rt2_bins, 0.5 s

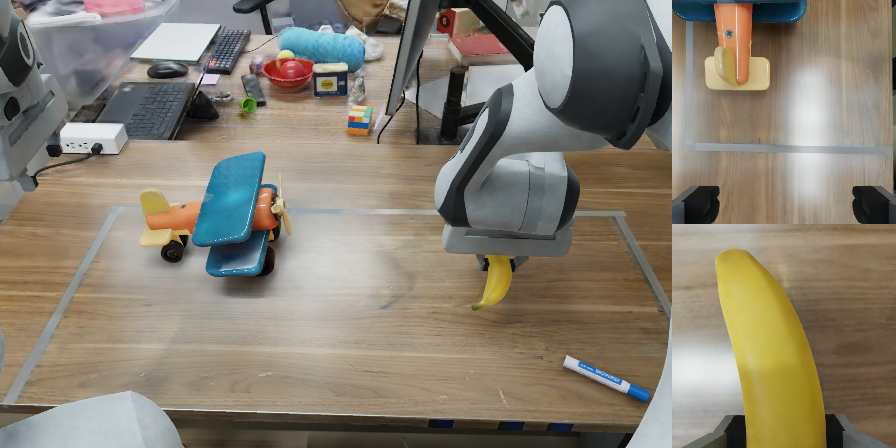R 547 -241 65, 0 1 -100, -2 -100 -1, 35. L 550 479 255, 0 -3 -100, -100 0 0, 77. Camera -151 19 736, 77 2 -64, 2 -100 0

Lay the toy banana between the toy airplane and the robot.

0 104 180 138 128 128 148 255 128 128 128 128 128 128 0
